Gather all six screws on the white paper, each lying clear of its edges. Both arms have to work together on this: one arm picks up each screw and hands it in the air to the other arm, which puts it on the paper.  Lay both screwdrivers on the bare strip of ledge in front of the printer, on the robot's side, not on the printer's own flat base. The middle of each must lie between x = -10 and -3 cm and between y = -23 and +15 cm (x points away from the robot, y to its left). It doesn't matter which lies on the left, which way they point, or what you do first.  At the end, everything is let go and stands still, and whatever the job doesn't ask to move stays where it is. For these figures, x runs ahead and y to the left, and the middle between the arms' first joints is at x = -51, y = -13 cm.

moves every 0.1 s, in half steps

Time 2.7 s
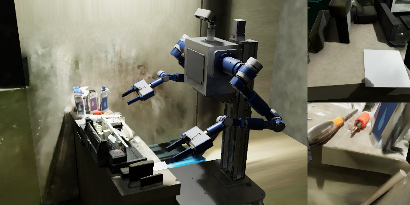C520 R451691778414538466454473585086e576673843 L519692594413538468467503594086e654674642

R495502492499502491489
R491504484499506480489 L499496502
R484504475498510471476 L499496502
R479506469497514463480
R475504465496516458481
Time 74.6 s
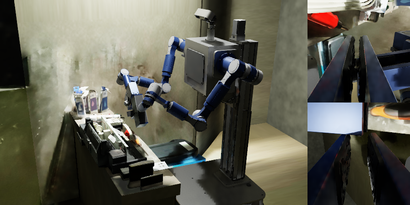C520 R478681678528558423480582554014e516665759 L471681677472557577480418554003e556668628

R490490522503504497500 L496500499
R471490543514518490500 L496496492
R453492559526530482500 L497492486
R435502568537542475500 L508490454492500499500
R422512572545550472500 L521490427484500496500
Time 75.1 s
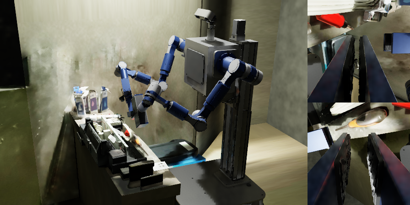C520 R466680692519570432509568573014e510662760 L472680671473561575479420557003e555667624

R418514572547552470500 L532502401472496496500
R418514572548554469500 L542514386463496495500
R417512574544558474500 L544520380460496494500
R417512574540560478500 L543522377458496493500
R419514575538564484500 L544522380458496493500
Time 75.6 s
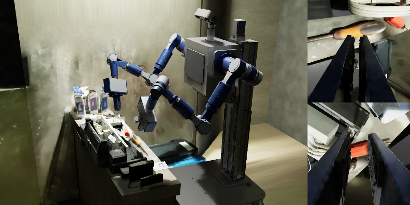C520 R445684712509590457564528572014e496650760 L483684641475583549474445579003e558664610

R419512575538566490500 L544520380458496493500
R418512572537568492500 L545520378457496495500
R418512572537568492500 L545522378457494495500
R430526562532562495500 L543524384460494494500
R443538549529556498500 L541526387462496492500
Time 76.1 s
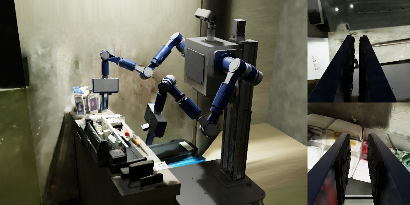C520 R425689729498599486597506526014e489641760 L494689610478597513468480593003e564662597

R468564524522542499500 L532536412470498495500
R483580505516530502500 L524548436476498495500
R498580495511520500500 L518556458484498496500
R502566490506512500500 L512556468487498500500
R502542494502506501500 L508542479492498499500
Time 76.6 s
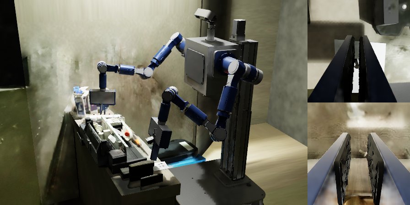C520 R421707731496600498600504504014e489641760 L500702596480598496466497594003e572665592

R501522496 L506526489494498498500
R501508498 L502512494
L501504498
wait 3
R501502498 L500504500
R501504496 L500508500
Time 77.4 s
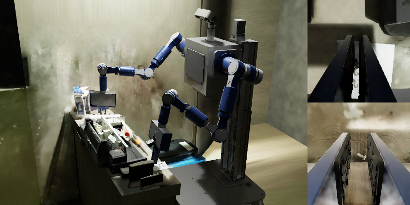C520 R421709730495600498600505503014e489642760 L500704595480598494466499594003e574666592

R502510494 L500516500
R503514492 L502522501
R502512494 L502520501
R501512498 L500518500
R500508500 L500512500
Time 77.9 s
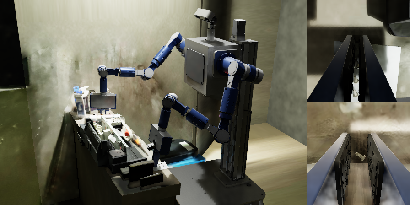C520 R422712729495600498600505503014e490642760 L500709595480598494465499594003e576668592

R500504500 L501506498
hold
hold
hold
hold
R501502498502500501495 L500500500499502502514
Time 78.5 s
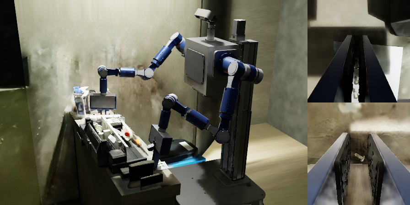C520 R422712729496600499600505503013e490642760 L500710595480598493466499594007e576668592

R500502500502500501495 L500502500499502502509
R498500499500500500495 L500502500
R498500499500500500495
R498500499499500502495
R500500500499500502495
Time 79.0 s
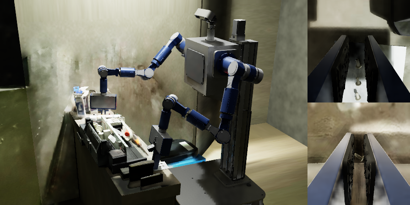C520 R422712729495600499600505503007e490642760 L500710595480598493466500594013e577668592

R500502500500500500495
R500500500500500500507
hold
hold
hold
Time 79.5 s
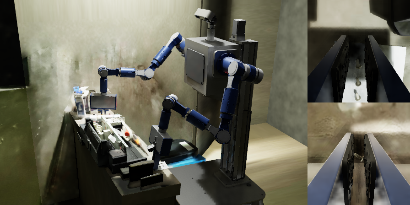C520 R422712729495600499600505503008e490643760 L500710595480598493466500594013e577668592

hold
R502494501
R502488501
R507488515
R514490531
R516500532
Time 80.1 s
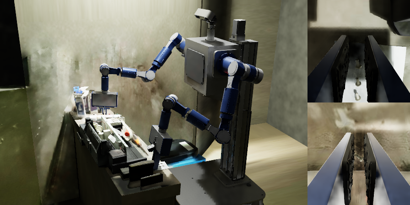C520 R424710733494600499600506503008e492646760 L500710595480598493466500594013e577668592

R512510526
R506512513
R503510503
R500504500
hold
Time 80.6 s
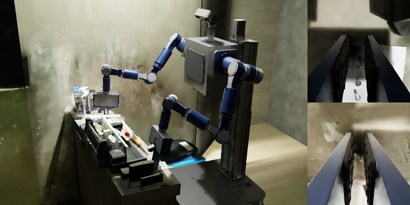C520 R425712735495600499600505503008e494649761 L500710595480598493466500594013e577668592

hold
hold
R500500500500500500514
R500500500500500500509
hold
hold
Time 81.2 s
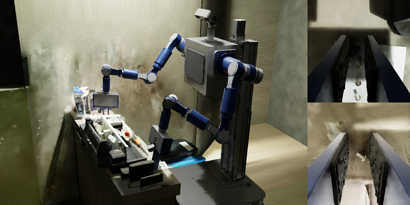C520 R425712735494600499600506503017e494649761 L500710595480598493466500594013e577668592

hold
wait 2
R503492499501492498500
R503484499501482498500
R503482497503456499500
R507484494503432499500
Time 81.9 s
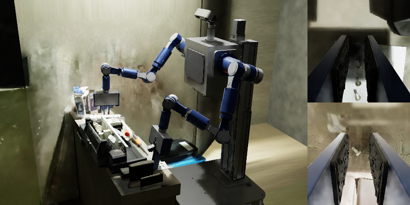C520 R426710735496600499596504528017e492648762 L500710595480598493466500594013e577668592

R508488495503418497500
R508494495503410497500
R507498494503414497500
R508500496503422499500
R505500498501450498500
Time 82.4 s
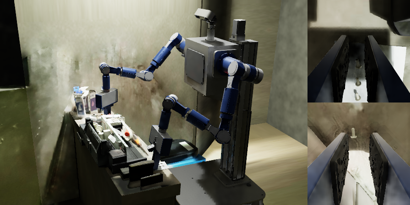C520 R428709733499600500551500586017e489648766 L500710595480598493466500594013e577668592

R503504499501474498500
R500504500500490500500
hold
hold
hold
